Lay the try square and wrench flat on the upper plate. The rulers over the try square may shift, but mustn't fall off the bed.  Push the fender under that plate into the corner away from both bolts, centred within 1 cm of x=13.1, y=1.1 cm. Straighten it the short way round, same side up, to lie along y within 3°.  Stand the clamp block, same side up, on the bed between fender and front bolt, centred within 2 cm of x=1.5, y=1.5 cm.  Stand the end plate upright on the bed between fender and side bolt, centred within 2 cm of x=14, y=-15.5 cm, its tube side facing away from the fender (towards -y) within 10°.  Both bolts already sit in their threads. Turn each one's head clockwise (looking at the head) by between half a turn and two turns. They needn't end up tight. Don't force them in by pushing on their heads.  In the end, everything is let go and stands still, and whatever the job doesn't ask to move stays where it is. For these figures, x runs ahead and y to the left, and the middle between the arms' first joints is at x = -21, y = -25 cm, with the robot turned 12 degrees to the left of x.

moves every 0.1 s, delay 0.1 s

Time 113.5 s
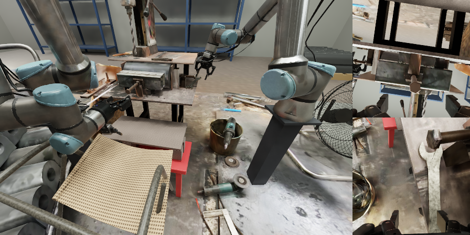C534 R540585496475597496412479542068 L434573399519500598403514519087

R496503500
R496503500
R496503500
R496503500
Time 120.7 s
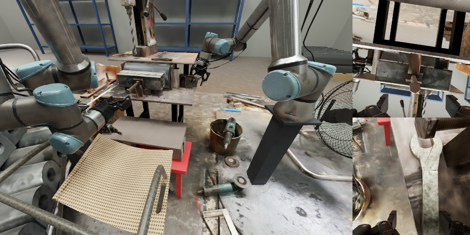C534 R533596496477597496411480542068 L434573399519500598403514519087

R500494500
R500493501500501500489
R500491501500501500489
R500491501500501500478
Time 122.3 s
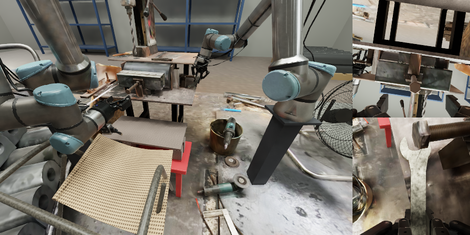C534 R534590495478597495411482542026 L434573399519500598403514519087

R543467491498490492490
R546458492497489491490
R544450495497489491490
R532440502497491493490
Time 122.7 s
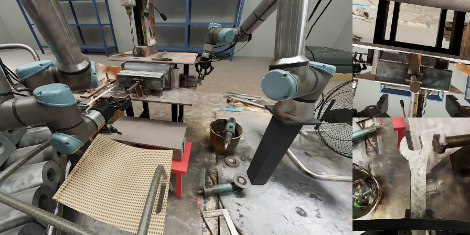C534 R544582494485598492407488535026 L434573399519500598403514519087

R521432509498493494490
R507425516498495496490
R497421520499496497490
R486422523499497497490
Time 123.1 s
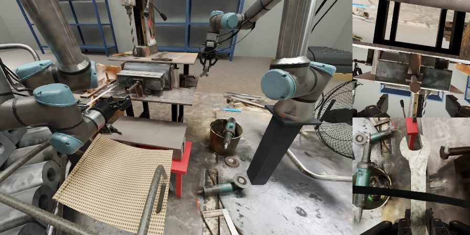C534 R548566496490599489405494530026 L434573399519500598403514519087

R478425524500497498490
R465434524500497498490
R454443523499497498490
R439461521499496497490
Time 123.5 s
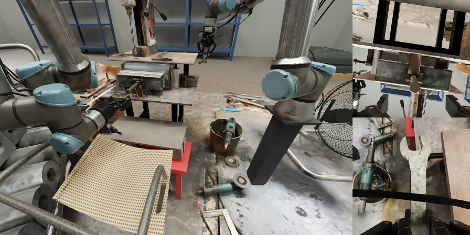C534 R543551501492599489404495528026 L434573399519500598403514519087

R426476519499496496490
R428489515499496496490
R433498512499496497490
R452506508499497498490
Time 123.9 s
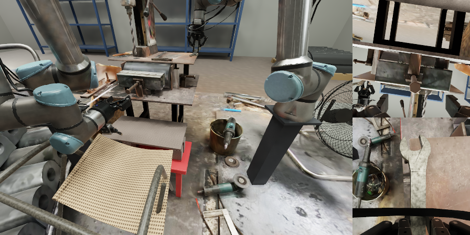C534 R525543506495599487403499524026 L434573399519500598403514519087

R468512505
R482511503
R490508502
R495505501
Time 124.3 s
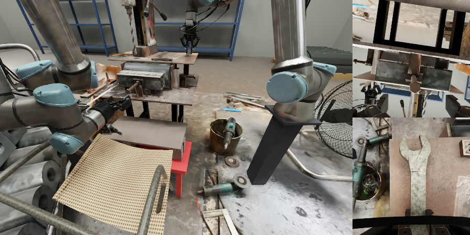C534 R518545507497599487403500522026 L434573399519500598403514519087

R497502501
R498501501
hold
hold
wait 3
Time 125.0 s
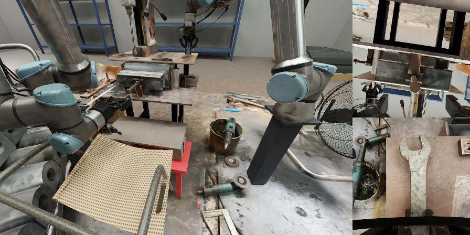C534 R517546507497599487403500522026 L434573399519500598403514519087

hold
R500504500
R500507500
R500511500
R500514500
R500512500
R500508500
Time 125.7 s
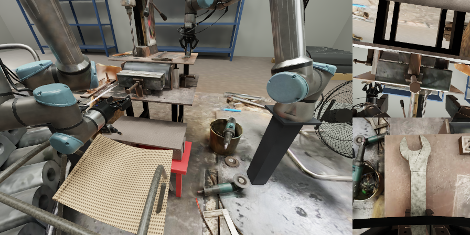C534 R517548508496599487403499522026 L434573399519500598403514519087

R500505499499501499521
R500503499499501499521
R501502499499501499521
R501501499500500500521
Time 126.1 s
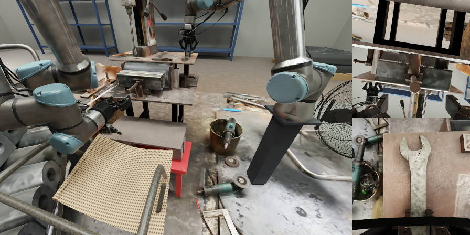C534 R517549508497599486403500523027 L434573399519500598403514519087

R501500499500500500519
R500501499
hold
hold
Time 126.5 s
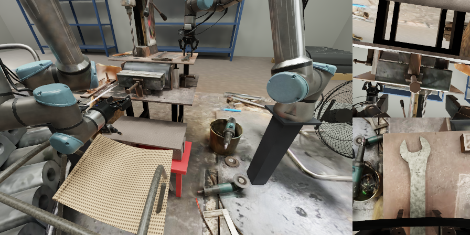C534 R517550508497599486403500523047 L434573399519500598403514519087

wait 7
R500493501
R500487501
R503479497501500503500
R505472493502500507500
R513472482505501517500
